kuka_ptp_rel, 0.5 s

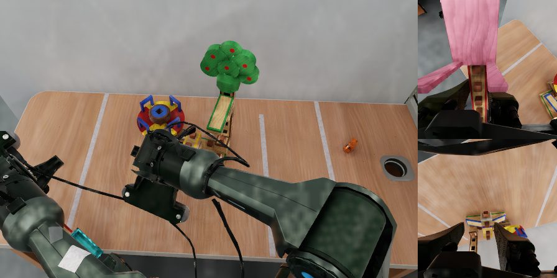R joints 56 83 -54 -27 56 -91, 224 47 122, 42 -5 -91, 32 94 10, 57. L joints 51 51 -38 -1 51 -3, 132 321 163, 32 41 -86, 81 -58 3, 31. Camera -112 -31 712, 58 3 -81, 6 -100 0

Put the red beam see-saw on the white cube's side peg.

R: PTP_REL {A1 2.24, A2 -12.76, A3 10.35, A4 0.60, A5 -1.39, A6 16.68}
R: GRIP(58.0)
L: PTP_REL {A1 -13.87, A2 3.82, A3 -6.60, A4 0.38, A5 3.59, A6 -18.32}
L: GRIP(0.0)
